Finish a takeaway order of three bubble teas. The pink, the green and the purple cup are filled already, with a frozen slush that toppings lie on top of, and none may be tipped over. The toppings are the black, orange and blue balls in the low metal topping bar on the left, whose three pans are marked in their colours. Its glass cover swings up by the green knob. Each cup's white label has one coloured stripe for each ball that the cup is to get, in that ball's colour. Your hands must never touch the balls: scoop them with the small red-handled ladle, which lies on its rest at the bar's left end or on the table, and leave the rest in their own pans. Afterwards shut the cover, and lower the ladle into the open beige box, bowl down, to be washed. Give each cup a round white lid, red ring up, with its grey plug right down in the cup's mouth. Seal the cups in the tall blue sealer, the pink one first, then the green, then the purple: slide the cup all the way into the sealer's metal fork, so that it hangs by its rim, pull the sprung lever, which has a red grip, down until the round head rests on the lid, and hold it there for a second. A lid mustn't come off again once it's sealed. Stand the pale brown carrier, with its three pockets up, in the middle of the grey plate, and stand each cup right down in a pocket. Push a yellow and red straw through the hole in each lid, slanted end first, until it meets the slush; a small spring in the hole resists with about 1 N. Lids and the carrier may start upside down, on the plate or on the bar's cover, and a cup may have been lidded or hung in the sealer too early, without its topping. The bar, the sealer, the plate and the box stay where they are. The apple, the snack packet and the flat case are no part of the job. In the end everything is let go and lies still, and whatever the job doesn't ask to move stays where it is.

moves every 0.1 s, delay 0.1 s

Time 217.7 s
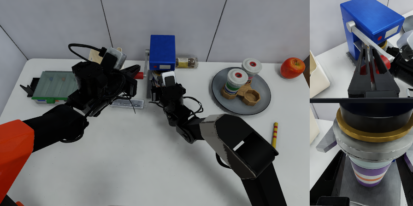C560 R507646365477520595597501523063 L491612349557528578581500441003

L498464511
R500500500500500500460 L498455512504500498500
R500500500500500500460 L498451511504500498500
R500500501500500500460 L498465507504499498500
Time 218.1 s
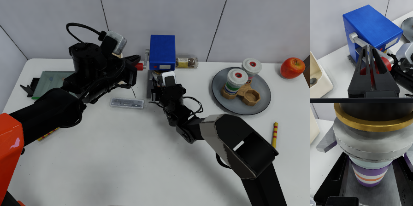C560 R507646365477520595597501523052 L491602353557530577580499441003

R500500500500500500460 L498478504505499498500
R500500500500500500460 L498488501504500498500
L497486501504500498500
R500496496 L497485501504499498500
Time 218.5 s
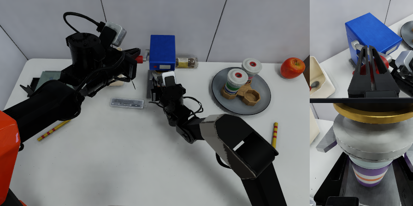C560 R507646365477520595597501523052 L491600353557529577580500441003

R500492492 L497484501504499498500
R500494478 L498486500503500498500
R499494467 L498490500
R499495465 L498493500
